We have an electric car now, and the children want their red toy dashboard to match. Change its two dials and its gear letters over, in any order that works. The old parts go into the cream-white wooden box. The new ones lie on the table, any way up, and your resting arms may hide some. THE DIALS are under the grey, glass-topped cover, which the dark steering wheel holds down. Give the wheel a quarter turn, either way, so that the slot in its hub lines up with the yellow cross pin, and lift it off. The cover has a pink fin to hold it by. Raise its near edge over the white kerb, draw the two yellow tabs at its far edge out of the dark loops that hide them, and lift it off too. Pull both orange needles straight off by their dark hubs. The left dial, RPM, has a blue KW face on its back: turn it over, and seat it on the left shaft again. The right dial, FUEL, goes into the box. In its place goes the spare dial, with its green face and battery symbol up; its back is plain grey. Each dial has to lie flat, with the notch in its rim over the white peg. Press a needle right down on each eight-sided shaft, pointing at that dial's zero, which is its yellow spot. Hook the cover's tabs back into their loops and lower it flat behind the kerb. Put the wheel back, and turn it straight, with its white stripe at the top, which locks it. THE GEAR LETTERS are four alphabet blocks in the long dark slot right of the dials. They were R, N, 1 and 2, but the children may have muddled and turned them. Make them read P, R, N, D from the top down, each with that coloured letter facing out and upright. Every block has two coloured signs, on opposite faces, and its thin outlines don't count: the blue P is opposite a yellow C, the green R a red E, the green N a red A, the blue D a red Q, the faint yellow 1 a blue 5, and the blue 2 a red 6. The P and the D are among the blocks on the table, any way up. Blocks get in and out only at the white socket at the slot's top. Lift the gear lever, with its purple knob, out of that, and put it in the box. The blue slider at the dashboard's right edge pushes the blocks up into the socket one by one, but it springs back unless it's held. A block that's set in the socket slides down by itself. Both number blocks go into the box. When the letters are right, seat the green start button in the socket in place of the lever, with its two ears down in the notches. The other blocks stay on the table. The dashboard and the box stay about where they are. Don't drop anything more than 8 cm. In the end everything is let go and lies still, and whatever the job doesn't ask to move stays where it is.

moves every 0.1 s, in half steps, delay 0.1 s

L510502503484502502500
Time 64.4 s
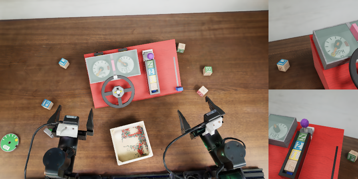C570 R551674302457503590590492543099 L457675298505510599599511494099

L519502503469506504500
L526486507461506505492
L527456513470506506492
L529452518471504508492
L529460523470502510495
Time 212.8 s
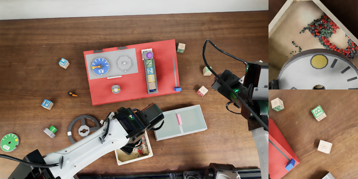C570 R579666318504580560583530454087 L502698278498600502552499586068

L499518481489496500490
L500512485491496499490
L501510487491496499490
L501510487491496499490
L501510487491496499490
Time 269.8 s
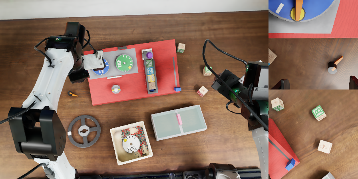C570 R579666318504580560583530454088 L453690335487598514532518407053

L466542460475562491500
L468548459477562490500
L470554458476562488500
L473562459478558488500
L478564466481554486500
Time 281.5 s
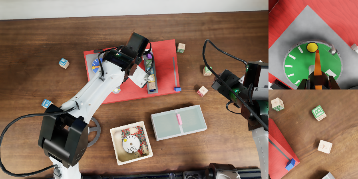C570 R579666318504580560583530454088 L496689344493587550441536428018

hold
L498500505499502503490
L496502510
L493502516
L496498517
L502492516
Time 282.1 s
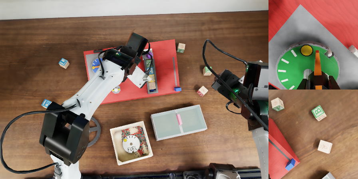C570 R579666318504580560583530454088 L495691345492587548440534428018

L505486513505502496490
L507484512505502496490
L507482512505502496490
L509482511505502496490
L509482511505500496490
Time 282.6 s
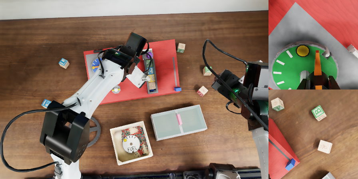C570 R579666318504580560583530454088 L494692345491588547439533428018

L509482511505500496490
L509482511505500496490
L509482511505500496490
L507482512505500496490
L507484512507500495490
L506484510507500495490
L506484510507500495490
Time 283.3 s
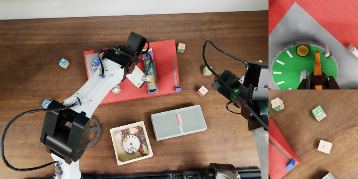C570 R579666318504580560583530454088 L494692345491588547439532428018

L506484510505500496490
L506484509505500496490
L506486510505500496490
L508486510506500498490
L508486510507500497490
L508488510507500497490
L507488508505500496490
L507488508505500496490
L507488508506500498490
L507488508506500498490
L507488508505500496490
L507488508506500498490
L507488508506500498490
L508488510505500496490
L508488510505500496490
L508488510507500497490
L508488510507500497490
L507488508506500498490
L507488508506500498490
L507488508505500496490
L508488510505500496490
L508488510507500497490
L508488510507500497490
L507488508505500496490
L507488508506500498490
L507488508506500498490
L507488508505500496490
L508488510507500495490
L509488511507500495490
L510490513508498493490
L510490513508498493490
L509490511508498493490
L509490511508498493490
L509490511508500493490
L509490511509500494490
L509490511509500494490
L509490511508500493490
L509490511509500494490
L509490511509500494490
L509490511508500493490
L509490511508500493490
L509490511509500494490
L509490511509500494490
L510490513509500494490
L510488513509500494490
L510488513509500494490
L510488513509500494490
L510488513509500494490
L510488513509500494490
L510488513509500494490
L510488513509500494490
L510488513509500494490
L510488513509500494490
L510488513509500494490
L510488513509500494490
L510488513509500494490
L510488513509500494490
L510488513509500494490
L510490515509500494490
L510492515509500494490
L509494516509500494490
L509496518509500494490
L509498518509500494490
L508500520509500494490
L508500520509500494490
L509500518509500494490
L509502516507500495490
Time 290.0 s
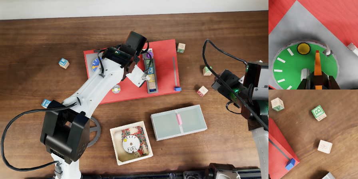C570 R579666318504580560583530454088 L494692346491588547439533428018

L509502516507500495490
L509502516507500495490
L509502516507500495490
L509502516507500495490
L509502516507500495490
L509502516507500495490
L509502516507500495490
L509502516507500495490
L509502516507500495490
L509502516507500495490
L507496506507500495490
L503492497507500495490
L503492497507500495490
L505486496507500495490
L509478494507500495490
L510474498507500495490
L511470500507500495490
L512470502507500495490
L512470502507500495490
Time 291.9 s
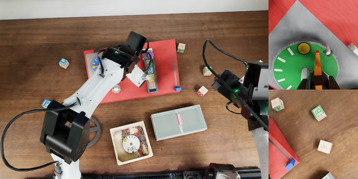C570 R579666318504580560583530454088 L494691346491587548439534428018

L511478500507500495490
L500506483
L497516477494500500490
L495520478492500501490
L494520474491500504490
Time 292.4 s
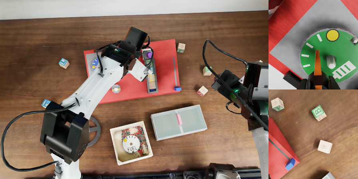C570 R579666318504580560583530454088 L496687351495584554441541430018

L496522474491500504490
L494520474491500504490
L494520474491500504490
L494520474491500504490
L494520474491500504490
L494520474491500504490
L494520474491500504490
L494514481494500502490
L498504490
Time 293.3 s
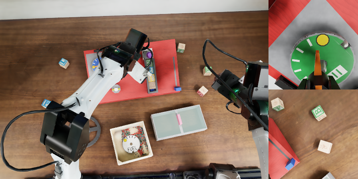C570 R579666318504580560583530454088 L495689349493586551441538429018

L500496496
L501492497
L501492497
L502494499
L503496501
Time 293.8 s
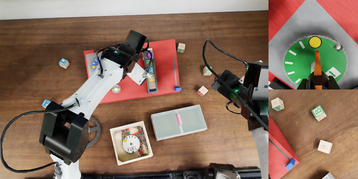C570 R579666318504580560583530454088 L495689348493586551441537428018

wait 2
L503502501
L504504500499502498490
L504506500
L506508500
L504508500
L504508500
L504506500
L504506500
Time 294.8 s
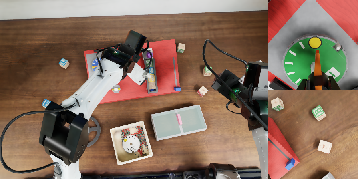C570 R579666318504580560583530454088 L495690347493586551441537428018

L505504502
L504504500
L504504500
L503504501
L502504499
hold
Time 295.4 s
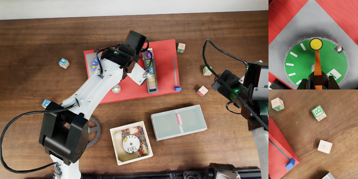C570 R579666318504580560583530454088 L495690347494586551441538429018

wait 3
L501504502498502501490
L501506502
L500508504
L500508506499502503490
L499510507
L499512507
L499514509499502503490
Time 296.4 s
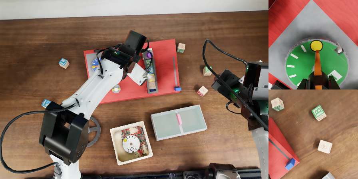C570 R579666318504580560583530454088 L496690348495586551440538430018

L497516508
L496518506
L496518506
L495518504495500504490
L495518504495500504490
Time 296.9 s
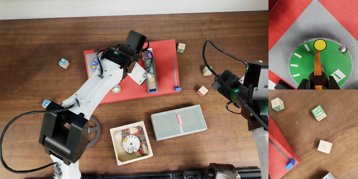C570 R579666318504580560583530454088 L496689348495585552439539431018

L495518504
L497514503
L497508503
L497508503
L499506503
